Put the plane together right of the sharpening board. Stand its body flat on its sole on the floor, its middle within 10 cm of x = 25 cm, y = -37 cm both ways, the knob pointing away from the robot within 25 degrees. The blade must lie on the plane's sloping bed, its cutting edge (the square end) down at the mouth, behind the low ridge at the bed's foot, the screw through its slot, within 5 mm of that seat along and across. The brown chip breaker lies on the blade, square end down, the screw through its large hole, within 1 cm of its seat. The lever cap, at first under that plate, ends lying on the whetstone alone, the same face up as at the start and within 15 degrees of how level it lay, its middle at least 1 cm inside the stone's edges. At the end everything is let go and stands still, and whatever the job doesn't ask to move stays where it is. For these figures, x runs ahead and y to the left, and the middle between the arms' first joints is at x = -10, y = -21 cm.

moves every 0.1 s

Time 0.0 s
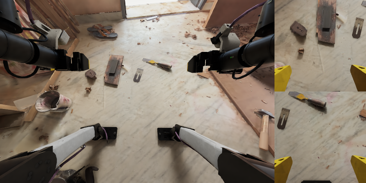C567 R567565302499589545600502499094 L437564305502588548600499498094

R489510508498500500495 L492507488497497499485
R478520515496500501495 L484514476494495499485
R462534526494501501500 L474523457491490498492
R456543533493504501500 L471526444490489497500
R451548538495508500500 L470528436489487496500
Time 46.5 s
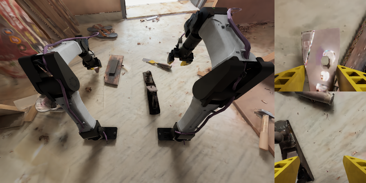C567 R561597338499600509599502486069 L420626357490597524597503525047

L527460520507541498490
L524463516508537498490
L517467512507525498490
L510470509507515498490
L505471508507508498490
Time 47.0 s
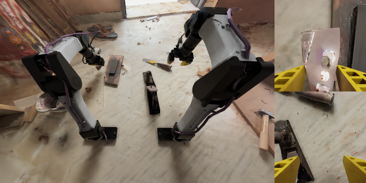C567 R561597338499600509599502486069 L426622359500597526600502491047

L503472508507505498490
L503472508507503497490
L503472509507502497490
L502474508507501498490
L501480505506501498490
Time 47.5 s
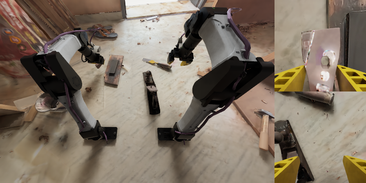C567 R561597338499600509599502486069 L427619360503596529599501488047

L500486501504500499490
L500487501503500500490
L500488500
L499489500
L499492500
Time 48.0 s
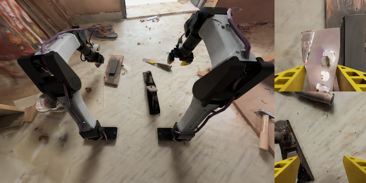C567 R561597338499600509599502486069 L427616361504595532599500487047

L499497500
L500502500
L499505500
L499504500
L499504500
L499504500
L499504500
L499504500
L500504500
L500504500
L510508501
L520511502
L534516503499498500490
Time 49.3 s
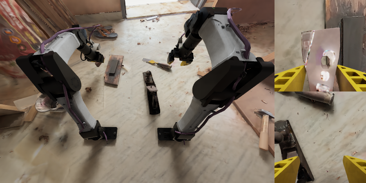C567 R561597338499600509599502486069 L429616361503595532599501487047

L547521504
L549523505
L544522507501496500490
L529524507501495500490
L519526507501494501490
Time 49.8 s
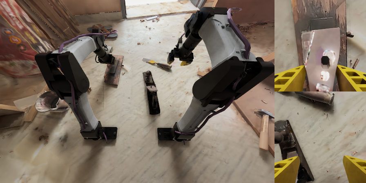C567 R561597338499600509599502486069 L449621362505595531599500485047

L508531505500495501490
L501534503499495501490
L498531502499496501490
L498525503
L498518503
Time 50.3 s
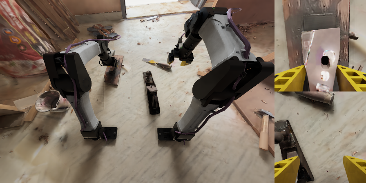C567 R561597338499600509599502486069 L450628362503595531599500488047

L498514503
L498513501500499501519
L498513500499499501519
L498512499499499501524
L498512497498499501508
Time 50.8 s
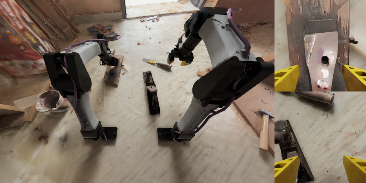C567 R561597338499600509599502486069 L450628364503594534599501489069

L499503495497499501500
L499492495497499500500
L499474496497499500500
L499458497
L500450497
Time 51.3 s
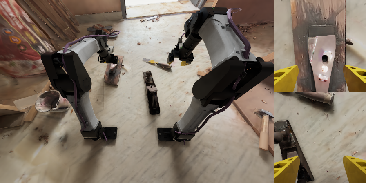C567 R561597338499600509599502486069 L450620365503594535599501489071

L499453492497499500500
L499472487494499500500
L499489485493499500500
L500500485493500500500
L499504488494500500500
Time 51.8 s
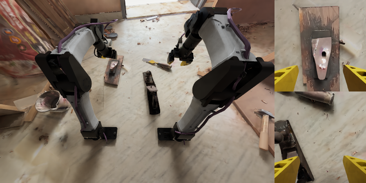C567 R561597338499600509599502486069 L450610365503594534599501489071

L499502491496500500500
L500501493497500500500
L500501495
L500500497
hold
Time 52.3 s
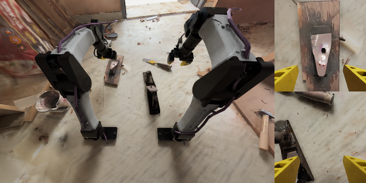C567 R561597338499600509599502486069 L450611363503595531599501489071

hold
hold
hold
hold
hold
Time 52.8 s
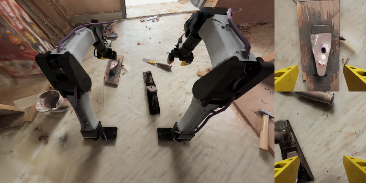C567 R561597338499600509599502486069 L450611363503595531599501489071

hold
hold
hold
hold
hold
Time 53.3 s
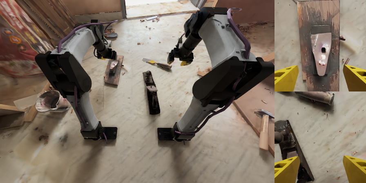C567 R561597338499600509599502486069 L450611363503595531599501489071

hold
hold
hold
hold
hold
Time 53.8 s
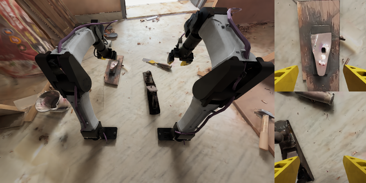C567 R561597338499600509599502486069 L450611363503595531599501489071

done
